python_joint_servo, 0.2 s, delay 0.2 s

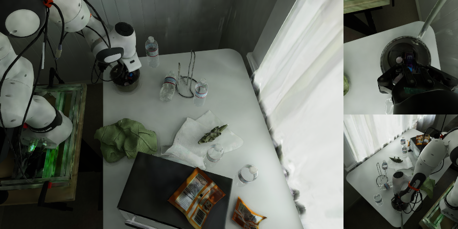R joints 6 13 31 -150 11 160 41, 312 283 68, -14 14 -98, 26 96 10, 27. Camera 486 -444 1005, 4 45 -89, 100 -7 1
arm.servo_j([0.100, 0.226, 0.539, -2.624, 0.191, 2.788, 0.718])
arm.gripper.move(0.027)

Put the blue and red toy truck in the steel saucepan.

arm.servo_j([0.127, 0.265, 0.516, -2.596, 0.157, 2.810, 0.761])
arm.gripper.move(0.000)
